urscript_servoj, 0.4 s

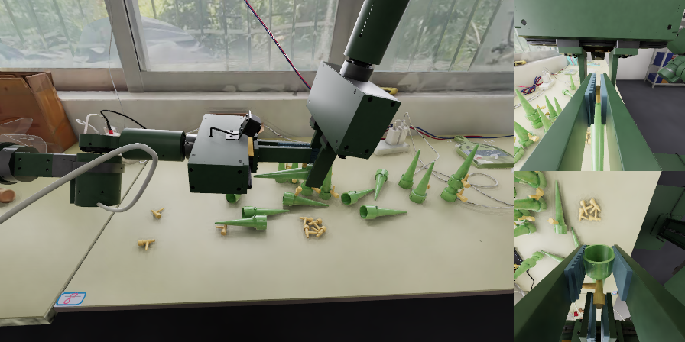R joints 38 76 2 -93 -51 -86 -12, 452 -86 157, 1 22 -97, -100 -7 -3, 27. L joints -13 63 2 -119 -46 6 -56, 450 -63 195, 6 -99 -9, -100 -6 0, 6. Torso joints 371. Base. Head 0 35. Camera 131 -2 377, 83 1 -56, 1 -100 -1
servoj([0.6610, 1.3228, 0.0401, -1.6173, -0.8940, -1.5020, -0.2096]) # right
rq_move(175) # right
servoj([-0.2204, 1.0977, 0.0291, -2.0777, -0.8051, 0.1037, -0.9749]) # left
rq_move(238) # left
set_torso([0.371])
set_base([0.000, 0.000, 0.0000])
set_head([0.0001, 0.6021])

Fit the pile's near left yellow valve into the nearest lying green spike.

rq_move(255) # right
servoj([-0.2215, 1.0977, 0.0316, -2.0778, -0.8080, 0.1035, -0.9742]) # left
rq_move(191) # left
set_base([0.000, 0.000, -0.0003])
